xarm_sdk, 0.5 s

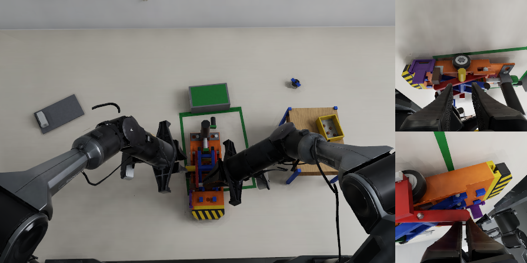R 215 -31 67, -19 72 -66, -96 0 27, 5. L 256 37 88, 1 -49 -87, 100 1 1, 27. Camera 3 3 850, 41 -1 -91, -2 -100 0
right.set_servo_cartesian([214.7, -30.8, 67.5, 158.0, 44.2, -105.5])
right.set_gripper_position(46)
left.set_servo_cartesian([256.5, 36.8, 88.3, 179.2, 29.3, 89.9])
left.set_gripper_position(229)

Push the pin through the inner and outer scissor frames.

right.set_servo_cartesian([215.0, -31.2, 68.0, 157.9, 44.2, -105.5])
right.set_gripper_position(171)
left.set_servo_cartesian([256.5, 37.0, 86.7, 179.5, 29.1, 90.1])
